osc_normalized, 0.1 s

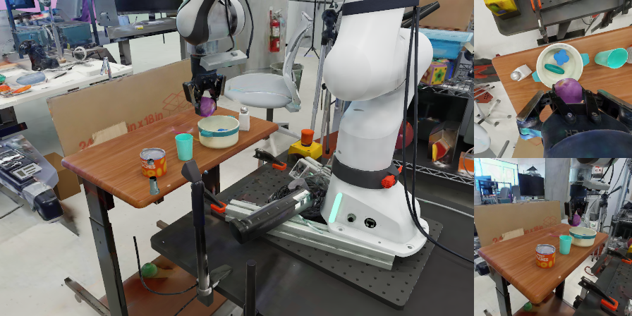R 522 -64 95, -1 0 -100, 13 99 -1, 55. Camera -257 693 509, 58 -67 -47, -75 -66 0

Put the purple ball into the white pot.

[-0.012, -0.013, -0.005, -0.005, -0.002, 0.000, 0.66]
